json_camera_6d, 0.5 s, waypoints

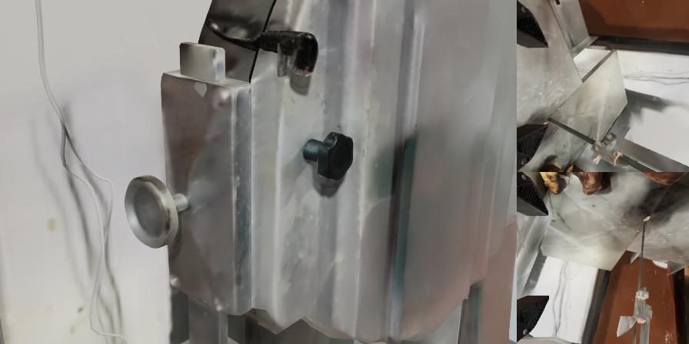R 268 250 565, -78 24 58, -44 -87 -23, 92. L -152 329 313, 0 13 99, 97 -23 3, 88. Camera 695, 0 -94 -35
{"right": {"position": [0.268, 0.250, 0.565], "rotation": [-0.446, 0.438, -0.781, -0.442, -0.866, -0.234], "gripper": 0.092}, "left": {"position": [-0.152, 0.329, 0.313], "rotation": [-0.229, -0.966, 0.123, 0.973, -0.227, 0.030], "gripper": 0.088}}

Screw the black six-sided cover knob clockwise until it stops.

{"right": {"position": [0.207, 0.171, 0.506], "rotation": [0.088, 0.996, -0.023, -0.609, 0.035, -0.792], "gripper": 0.078}, "left": {"position": [-0.140, 0.208, 0.340], "rotation": [-0.160, -0.987, 0.004, 0.934, -0.152, -0.323], "gripper": 0.073}}
